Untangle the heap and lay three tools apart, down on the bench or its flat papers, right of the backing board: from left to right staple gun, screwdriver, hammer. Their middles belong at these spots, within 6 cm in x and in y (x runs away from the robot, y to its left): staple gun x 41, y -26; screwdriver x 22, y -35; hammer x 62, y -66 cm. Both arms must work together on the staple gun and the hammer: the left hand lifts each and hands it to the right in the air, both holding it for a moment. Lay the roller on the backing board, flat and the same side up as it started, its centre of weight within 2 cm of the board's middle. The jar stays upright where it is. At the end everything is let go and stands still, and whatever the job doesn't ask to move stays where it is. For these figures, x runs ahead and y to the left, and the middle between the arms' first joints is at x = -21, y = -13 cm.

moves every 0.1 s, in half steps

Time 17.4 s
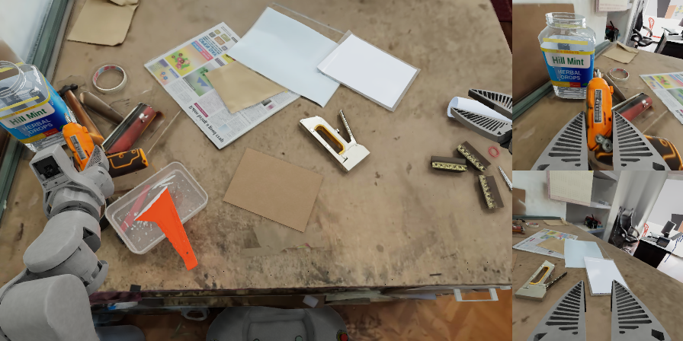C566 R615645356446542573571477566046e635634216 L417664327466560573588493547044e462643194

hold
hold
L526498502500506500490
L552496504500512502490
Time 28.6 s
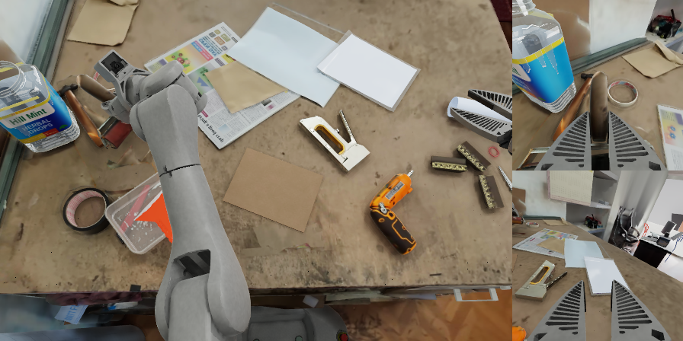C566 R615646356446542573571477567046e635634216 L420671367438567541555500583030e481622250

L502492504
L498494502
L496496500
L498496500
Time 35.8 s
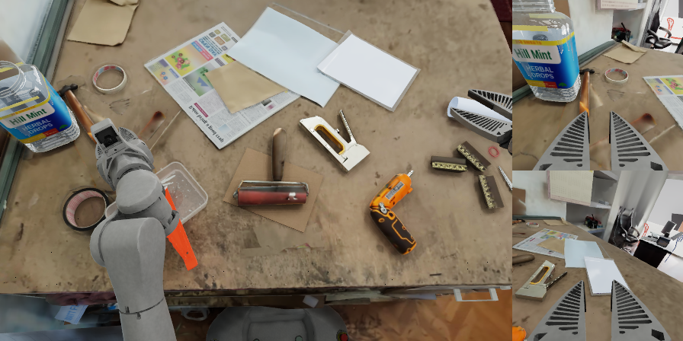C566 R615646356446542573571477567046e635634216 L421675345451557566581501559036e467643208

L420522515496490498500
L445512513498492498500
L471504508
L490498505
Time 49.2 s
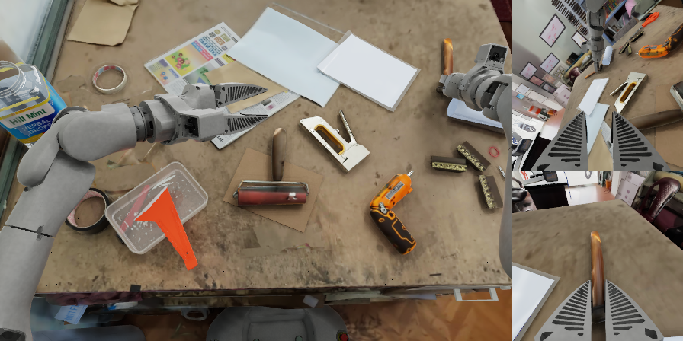C566 R642688404519570569597499474021e596609270 L512644349579540547506571429044e424602228

hold
hold
R504498500
R504498500
hold
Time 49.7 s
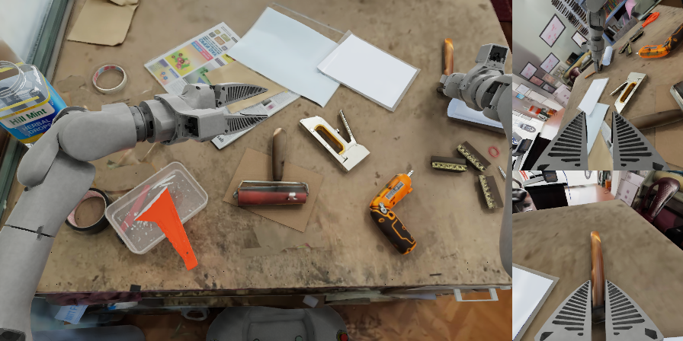C566 R643688404519570569597500474021e596609270 L512644349579540547506571429044e424602228

hold
hold
R500500500500500500526
R500500500500500500526
R500500500500500500522
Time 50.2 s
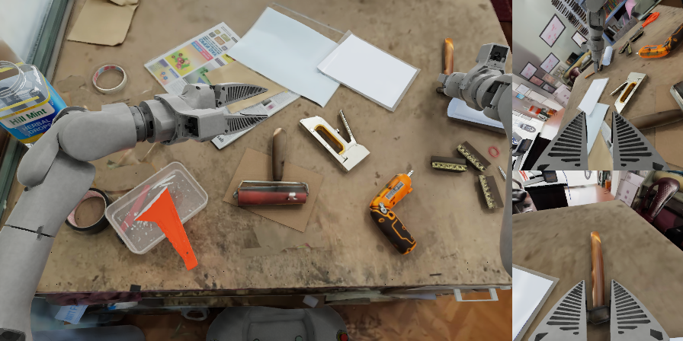C566 R643687404519570569596500474043e596608270 L512644349579540547506571429044e424602228

R500500500500500500505
R500502498
hold
hold
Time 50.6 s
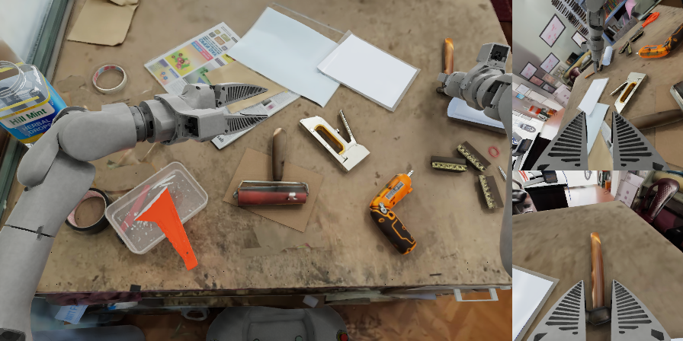C566 R643687404519570569596500474045e596609270 L512644349579540547506571429044e424602228

R498478496
R497454494
R493426491
R491408487
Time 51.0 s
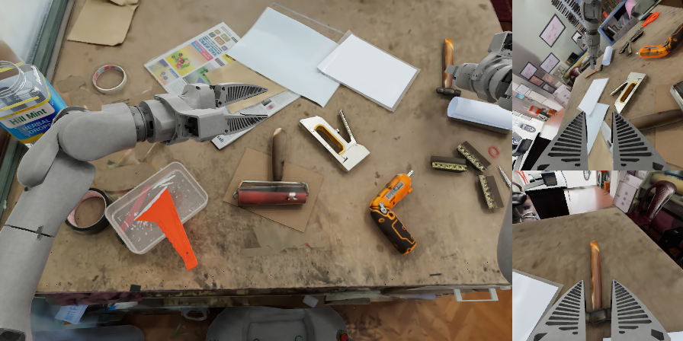C566 R643678403519570569596500473045e595610269 L512644349579540547506571429044e424602228

R493422489
R495444494
R496472498
R498488500
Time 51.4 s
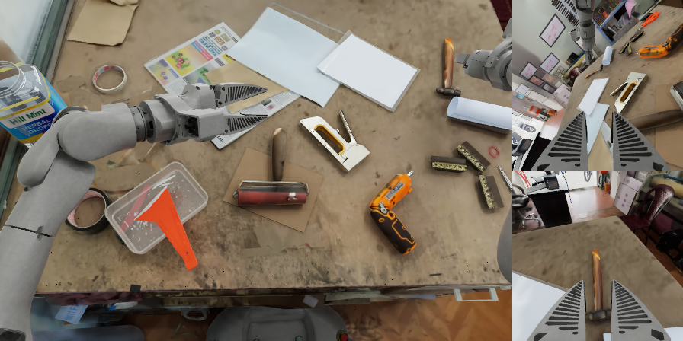C566 R642666402518570569596501473045e595610269 L512644349579540547506571429044e424602228

hold
hold
hold
hold
hold
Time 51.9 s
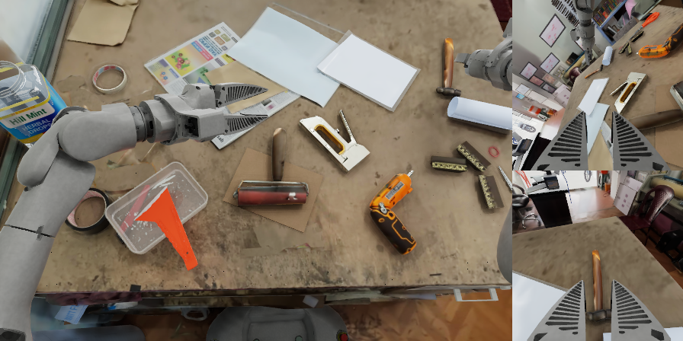C566 R642666402519570569596500473045e595610269 L512644349579540547506571429044e424602228

hold
hold
hold
hold
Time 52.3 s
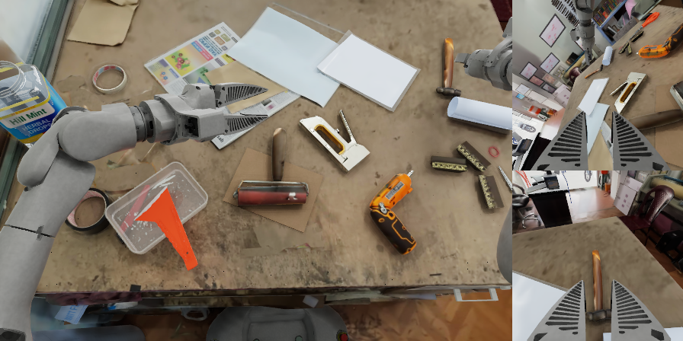C566 R642666401519570569596500474045e595610269 L512644349579540547506571429044e424602228

hold
hold
hold
hold
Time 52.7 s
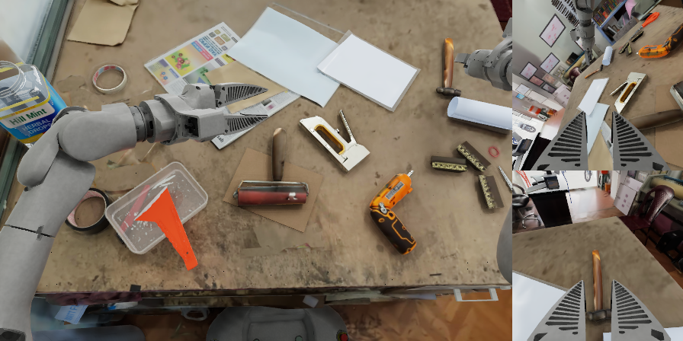C566 R642666401519570569596500474045e595610269 L512644349579540547506571429044e424602228

hold
hold
hold
hold
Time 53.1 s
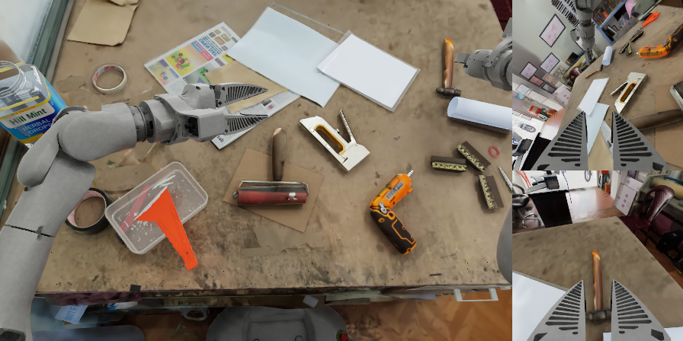C566 R642666401519570569596500474045e595610269 L512644349579540547506571429044e424602228

done
